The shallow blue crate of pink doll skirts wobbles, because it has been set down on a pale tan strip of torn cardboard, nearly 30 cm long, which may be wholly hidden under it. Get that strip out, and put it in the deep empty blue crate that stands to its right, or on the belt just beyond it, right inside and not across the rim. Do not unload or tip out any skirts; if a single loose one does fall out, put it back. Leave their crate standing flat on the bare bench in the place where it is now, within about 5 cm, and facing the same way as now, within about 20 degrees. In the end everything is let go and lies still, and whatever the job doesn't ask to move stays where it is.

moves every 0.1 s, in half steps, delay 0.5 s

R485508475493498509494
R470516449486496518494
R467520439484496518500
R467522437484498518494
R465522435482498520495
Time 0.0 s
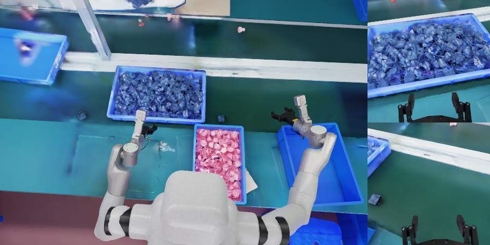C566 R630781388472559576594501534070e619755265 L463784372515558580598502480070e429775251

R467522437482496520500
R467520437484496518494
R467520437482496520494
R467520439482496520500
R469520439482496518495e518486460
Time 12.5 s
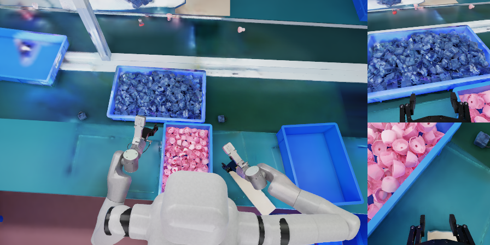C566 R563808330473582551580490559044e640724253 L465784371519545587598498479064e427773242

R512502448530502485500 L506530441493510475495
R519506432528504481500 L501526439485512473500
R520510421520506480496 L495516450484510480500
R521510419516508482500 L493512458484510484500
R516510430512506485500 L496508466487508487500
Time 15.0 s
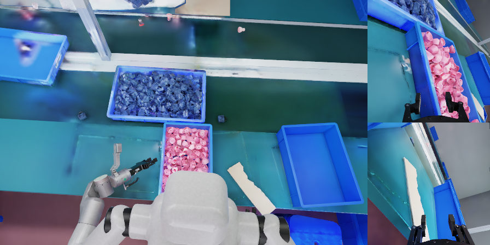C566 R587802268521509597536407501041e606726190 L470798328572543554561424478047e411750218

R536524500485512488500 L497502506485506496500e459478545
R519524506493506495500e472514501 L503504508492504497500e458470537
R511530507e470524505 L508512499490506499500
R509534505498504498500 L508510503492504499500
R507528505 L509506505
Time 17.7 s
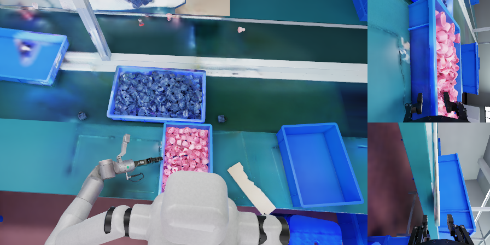C566 R607821266543509590509401506035e576738185 L479805331583547530550413498039e398748241

R500502502500500500491 L500504504500500500487e495494507
R500502502500500500491 L500504504500500502487e495494507
L500504504
L500504504
R500486500497500506491 L500504504
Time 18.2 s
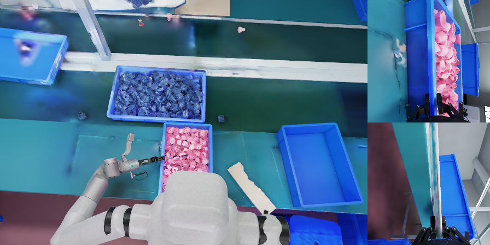C566 R609820270543505590506400503009e576741187 L483806332583547530549413498013e400752243

R500474500495500511491 L500504504
R500466498495498509491 L500504504
R502476498 L500504504
R502480500500500504491 L500504504
R502480502500500504491 L500504504
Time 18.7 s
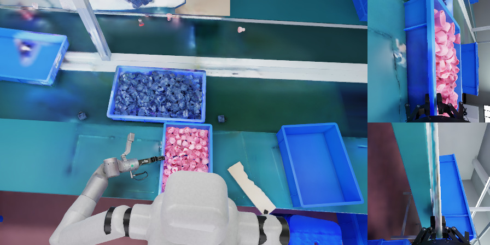C566 R609820271543506590506400504009e576741187 L483806332584546530549413498013e400751244

R500476502500500504491 L500504504
R500500500500500500491 L500500500500500500490
R500500500
hold
R500492502
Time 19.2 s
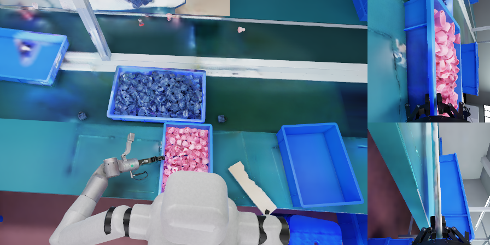C566 R609816270543512590513401507009e577734183 L483806332584546530549413498013e400751244

R500494502
R500494502
R500496502
hold
hold
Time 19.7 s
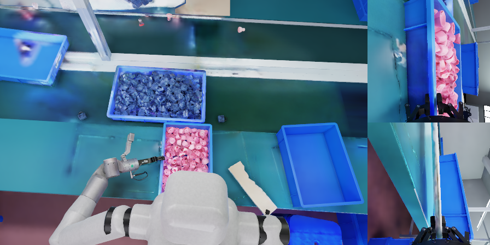C566 R609815270542513590513401508009e578733183 L482806332583546530549413498013e399751244

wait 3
R503472512502504504491 L500492500500500504490
R507444523505506506491 L502484500501500508490
R507434525507508505491 L502478500501500508490
R507434523507508505491 L516478500
R507434523507508505491 L530482499
R509436523507508505491e513466491 L542482499502500500490
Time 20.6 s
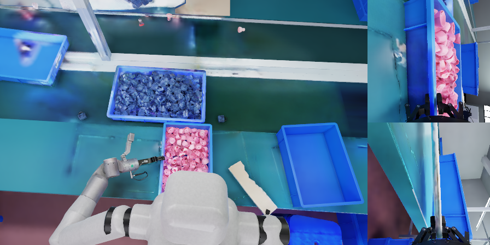C566 R610814271543512590514401507009e578732182 L482806332583547530550413498013e399751244

R515438525507508507491e519468494 L554478496
R515438530509504507491 L556478496503502494490
R519440528509506505491 L554480496503502492490
R533446527507506507491 L556482496501502494490
R545450525509506511491 L558482494501502494490
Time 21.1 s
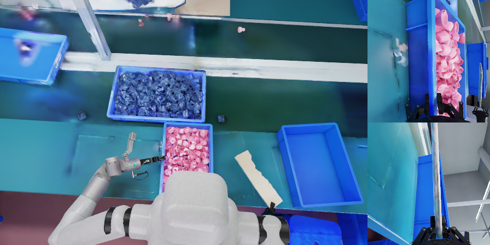C566 R612798278548509587518402500009e577724179 L484805332579554530556417499014e399751244

R543454525509504509491 L556480494501502492490
R547464525509502509491 L556480496501502494490
R557470524509502511491 L558482496504502496490
R553474520507500509491 L556478494503502494490
R555478520507500509491e498512502 L554480494501502494490
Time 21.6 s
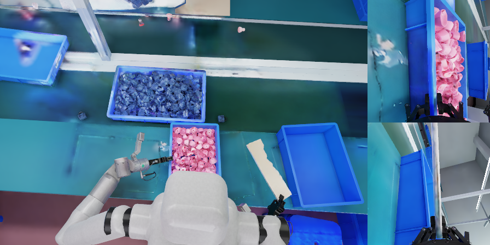C566 R618783285553506584525403492009e579718178 L494805331579554530557418499014e403755245

R562484519507502511491e494520503 L558482494501502494490
R562484515507504509491 L556480494501502492490
R562488515503504512491 L556480494501502492490
R568492517502506518491e503520506 L556480494503502494490
R558490516502504514491e492526505 L552480494501502494490
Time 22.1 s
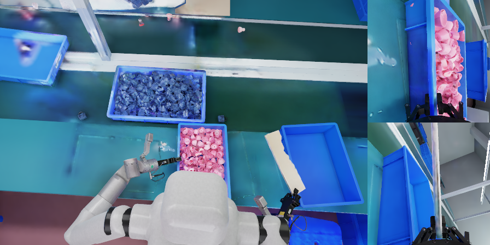C566 R631775290555506583534407484009e583717179 L504805331579554530557418499014e408761246

R562488513498508518491 L553482492501502492490
R570496510495512525491 L558486494501502492490
R544490513498506514491e503520506 L544488493501502492490
R536492514494506517491e499524506 L526492495501502490490
R547498509489512525491 L514498498501502488490e511506491
